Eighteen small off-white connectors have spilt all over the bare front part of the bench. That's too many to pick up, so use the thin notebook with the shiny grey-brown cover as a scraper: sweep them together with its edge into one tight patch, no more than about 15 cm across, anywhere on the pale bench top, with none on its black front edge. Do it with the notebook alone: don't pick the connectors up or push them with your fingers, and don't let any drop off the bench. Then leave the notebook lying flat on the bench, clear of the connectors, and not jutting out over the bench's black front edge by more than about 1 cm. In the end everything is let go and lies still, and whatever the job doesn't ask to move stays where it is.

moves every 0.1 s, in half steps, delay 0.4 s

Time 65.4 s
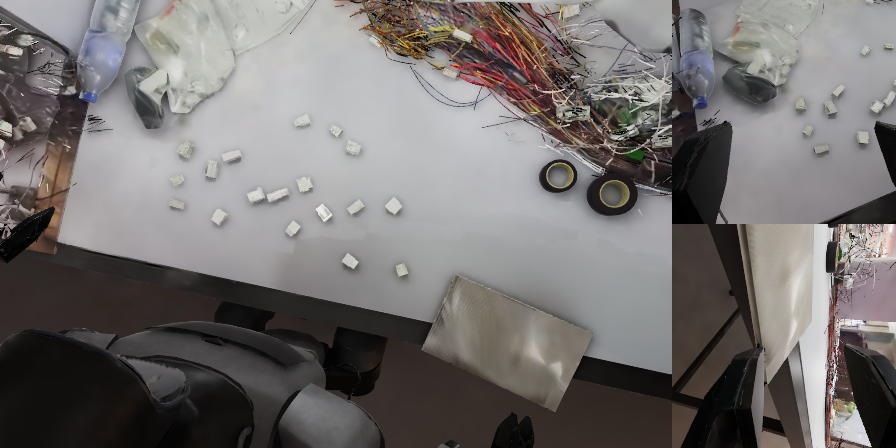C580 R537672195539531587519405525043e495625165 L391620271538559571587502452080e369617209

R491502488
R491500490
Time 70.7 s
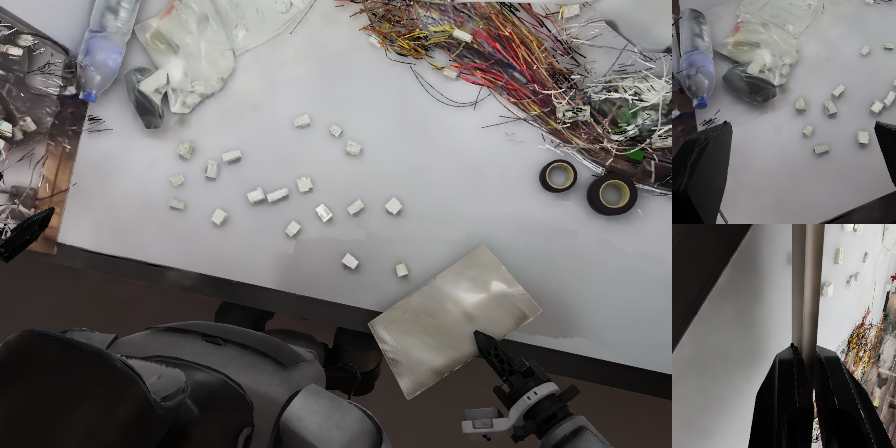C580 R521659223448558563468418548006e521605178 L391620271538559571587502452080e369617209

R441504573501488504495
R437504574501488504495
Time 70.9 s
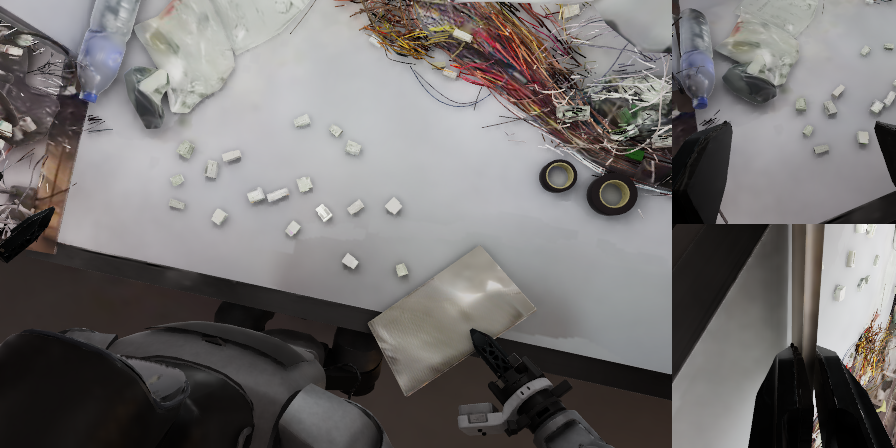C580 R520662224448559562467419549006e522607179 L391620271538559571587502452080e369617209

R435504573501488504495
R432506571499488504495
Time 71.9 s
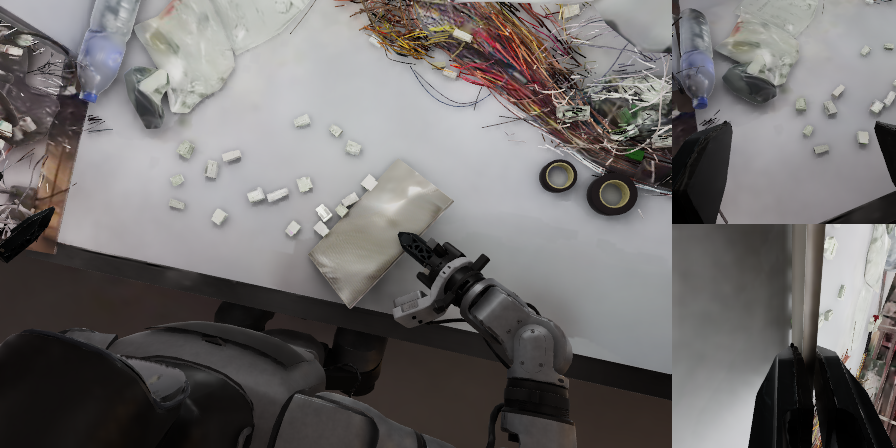C580 R495664258436554554462416539006e528618196 L391620271538559571587502452080e369617209

R473486518496494499495e496512526
R493464504
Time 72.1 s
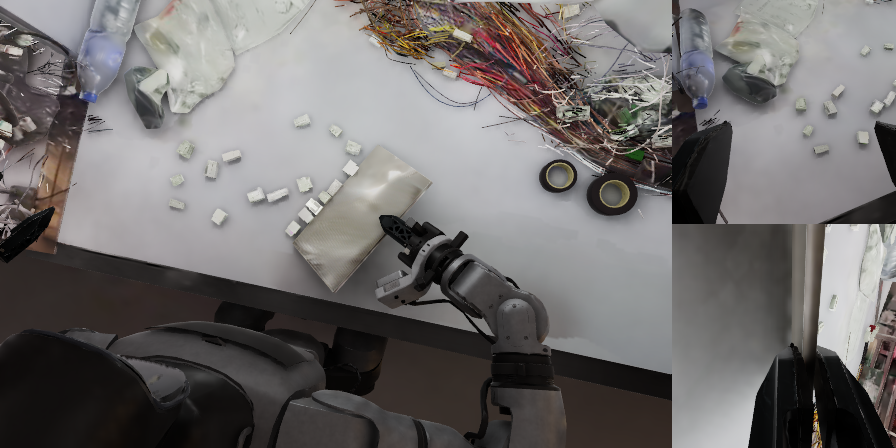C580 R489664264434554552461416538006e528623202 L391620271538559571587502452080e369617209

R487446495499490496495
R465434500501480498495
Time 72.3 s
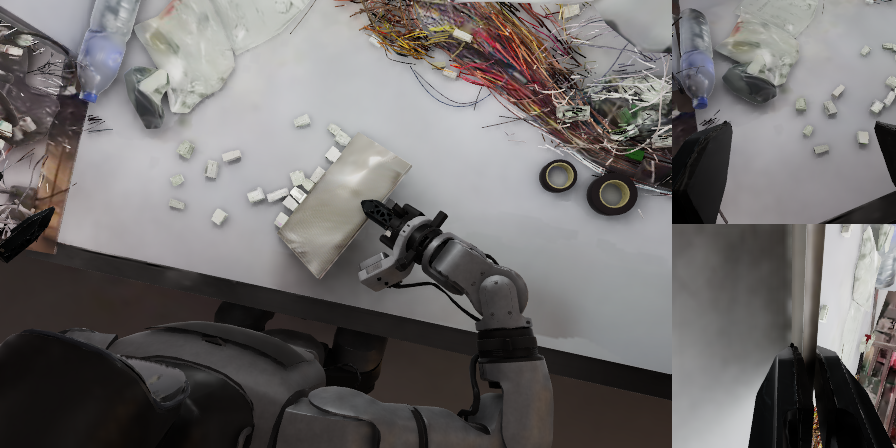C580 R483664269431554549460416537006e527626207 L391620271538559571587502452080e369617209

R418442509499464496495
R387458510494452493495
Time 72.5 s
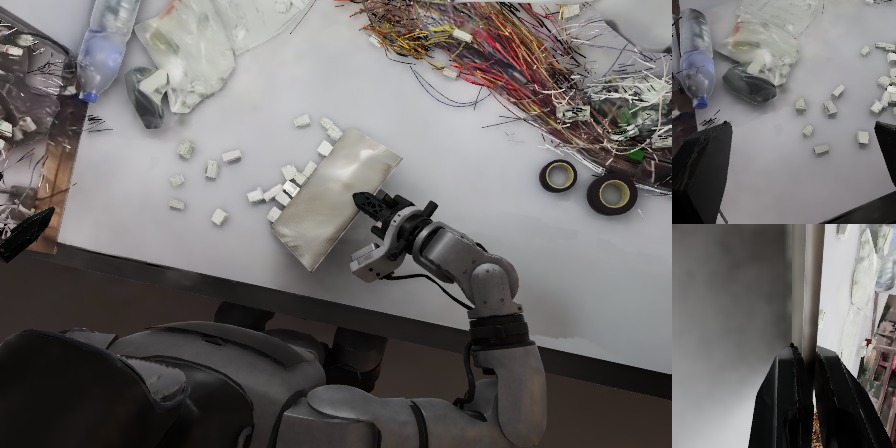C580 R481663270431555548460417538006e527627209 L391620271538559571587502452080e369617209

R369476503491452490495
R374488498489458488495
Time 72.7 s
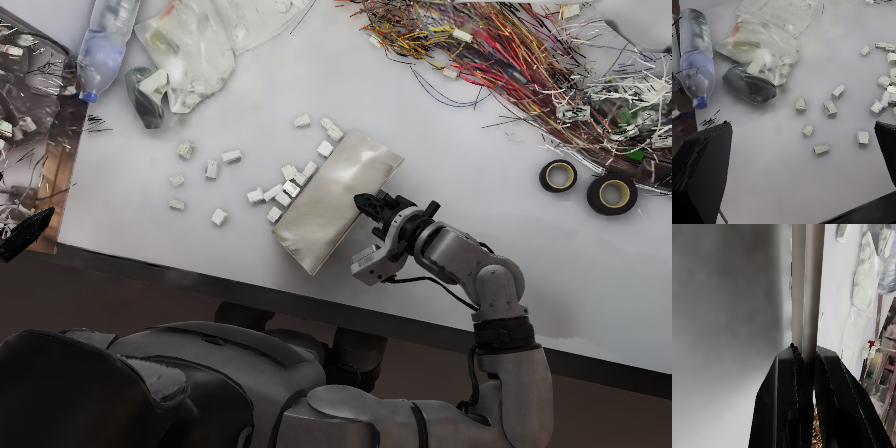C580 R481659270431557545458418538006e528625210 L391620271538559571587502452080e369617209

R407496499491472488495
R432498499493480489495
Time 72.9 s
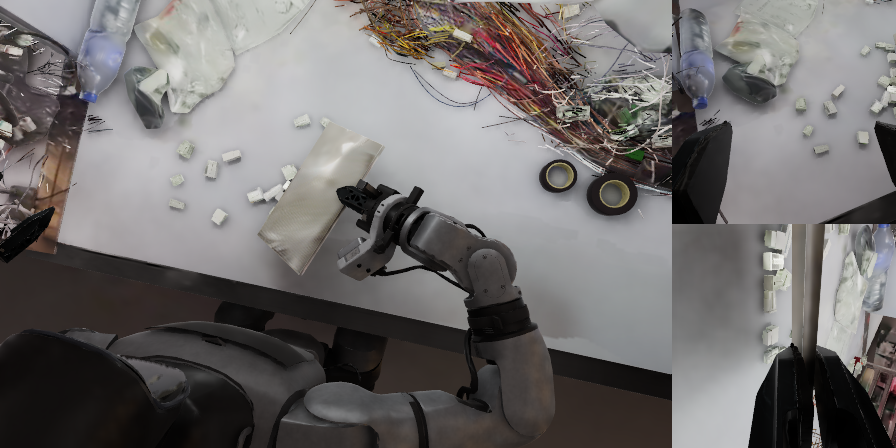C580 R473654272427557538452418532006e527625217 L391620271538559571587502452080e369617209

R469500499498490492495
R486494501501494496495
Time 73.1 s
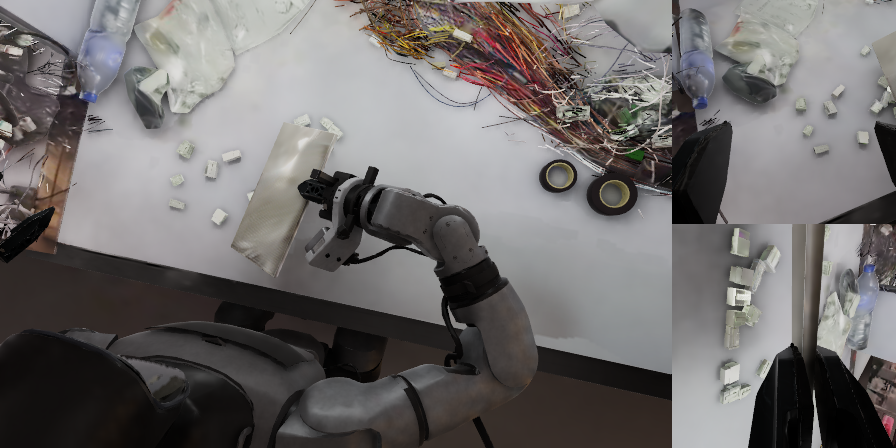C580 R461651272424559525446420525006e523627227 L391620271538559571587502452080e369617209

R499494502
R497492503
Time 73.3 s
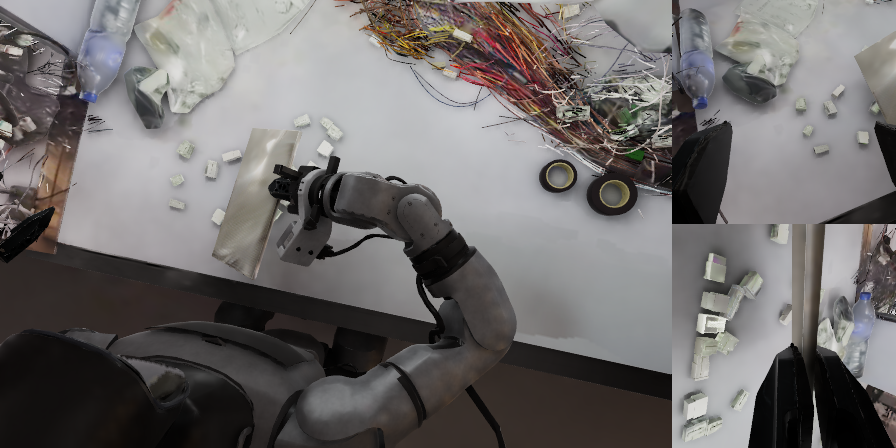C580 R453651272423562517442422523006e519628234 L391620271538559571587502452080e369617209

R496490501
R496488501
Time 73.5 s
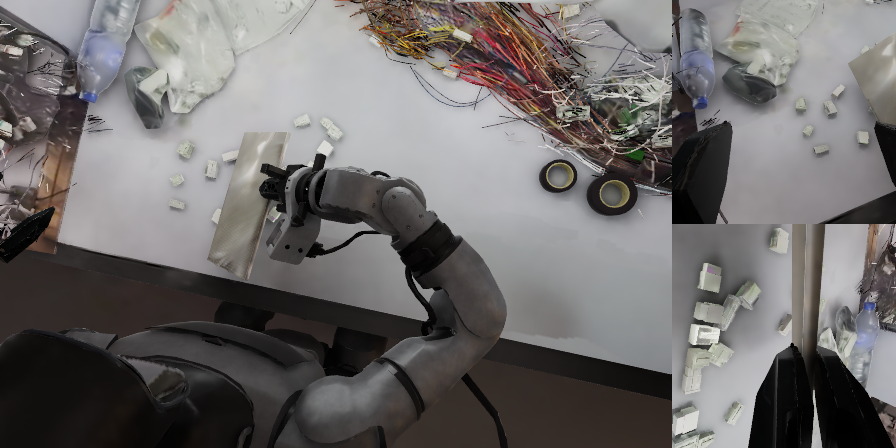C580 R451652272424564514440423523006e518628236 L391620271538559571587502452080e369617209

R496490501
R496494501
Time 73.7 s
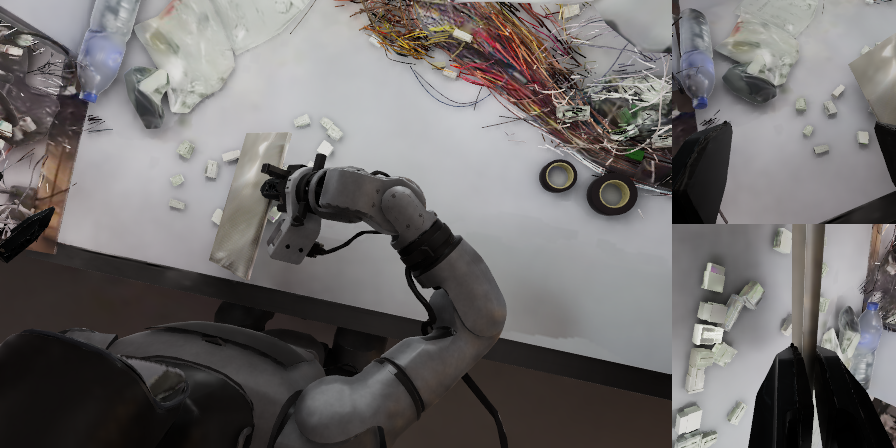C580 R451652272425564514439424523006e518628236 L391620271538559571587502452080e369617209

R498498500
hold
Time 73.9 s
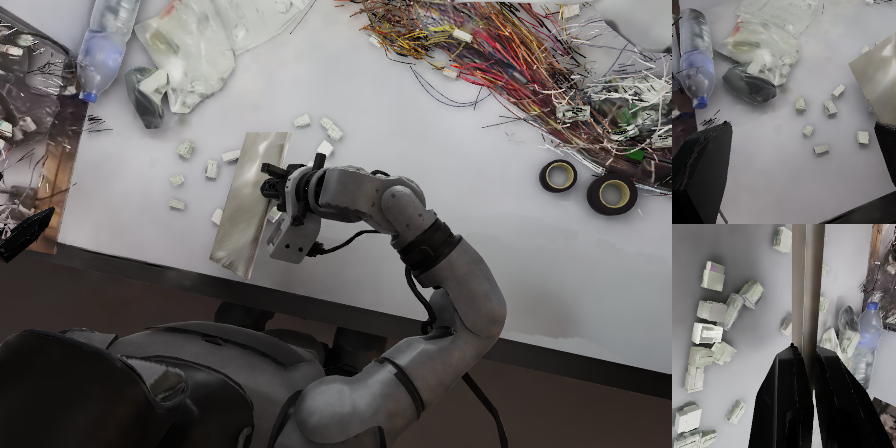C580 R451652272425565514439424523006e517628237 L391620271538559571587502452080e369617209

hold
R478494503501502496495
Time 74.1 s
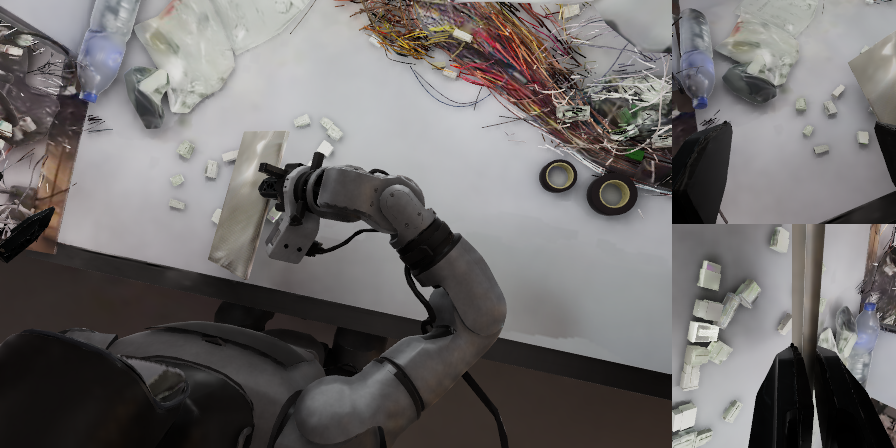C580 R450651272425564514439424522006e517628237 L391620271538559571587502452080e369617209

R456490506500504490495
R413488514498504482495
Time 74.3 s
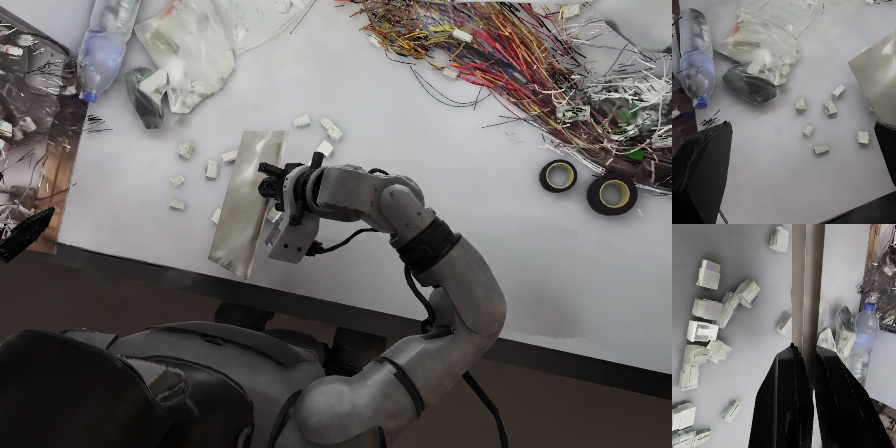C580 R450651272425564514439424521006e517628237 L391620271538559571587502452080e369617209

R386492522494506475495
R360502518492498475495
R360518518492494475495
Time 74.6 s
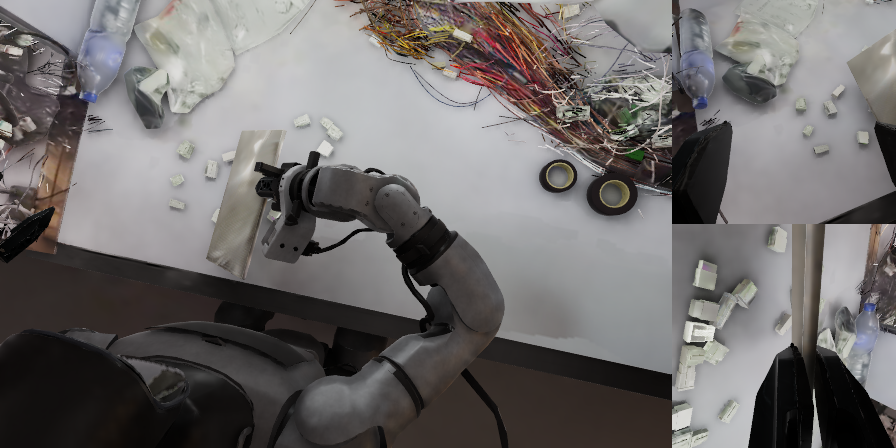C580 R448650272426565514438425521006e516628239 L391620271538559571587502452080e369617209

R386544512496488482495
R411562506498486490495
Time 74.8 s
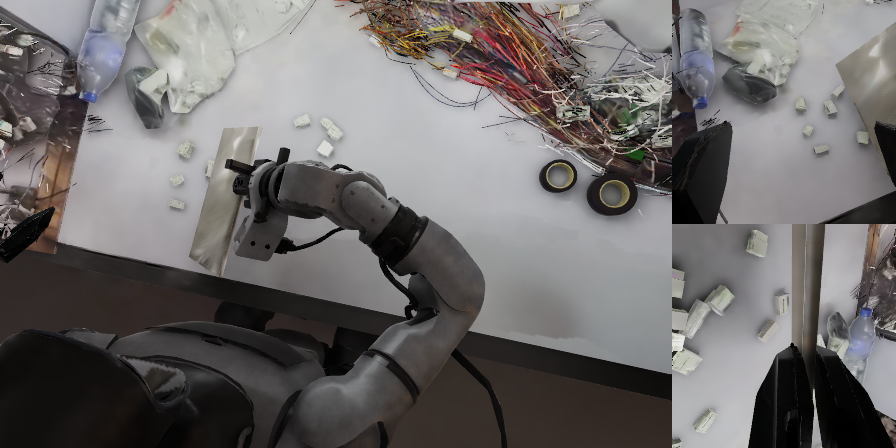C580 R438648273428569514434427520006e509627245 L391620271538559571587502452080e369617209

R459572507499492494495
R485566507
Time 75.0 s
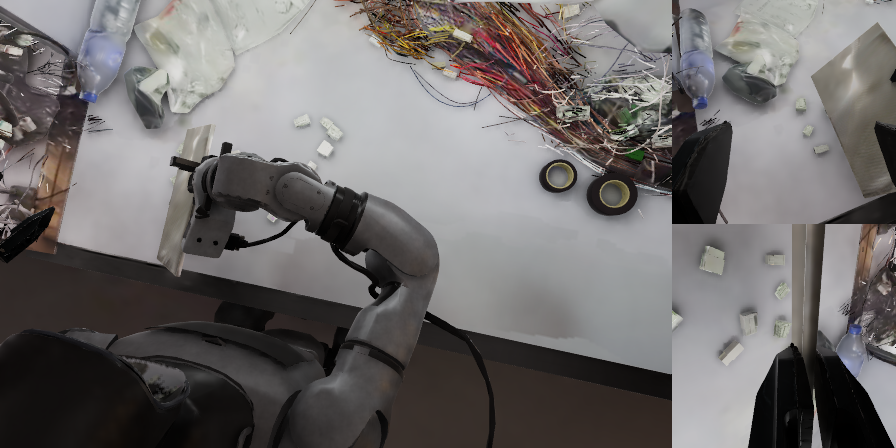C580 R424646273432573510429432519006e497625252 L391620271538559571587502452080e369617209

R523542511501498496495
R541520507
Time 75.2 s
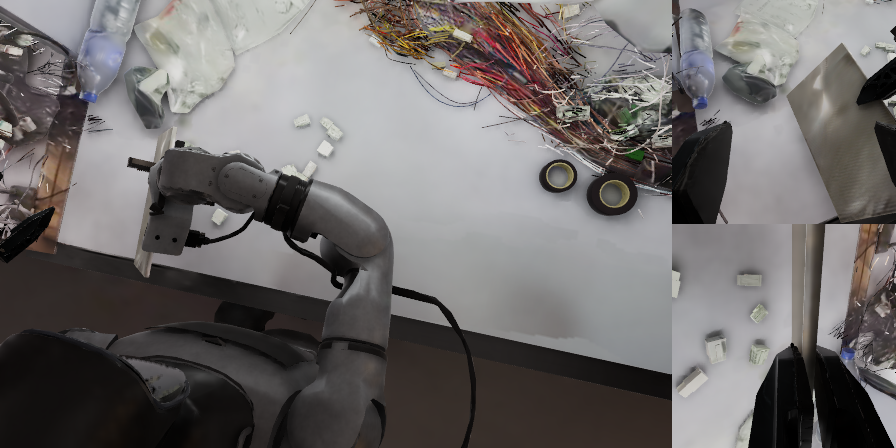C580 R413649273435576505426435516006e485623256 L391620271538559571587502452080e369617209

R561504506501494496495
R575502505501494494495
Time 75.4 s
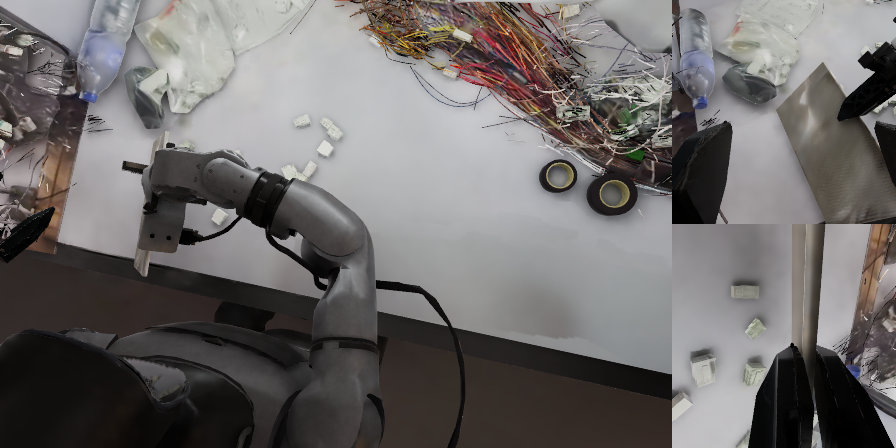C580 R409655273435576503425436515006e481623255 L391620271538559571587502452080e369617209

R581500504499494494495
R583500503499492494495
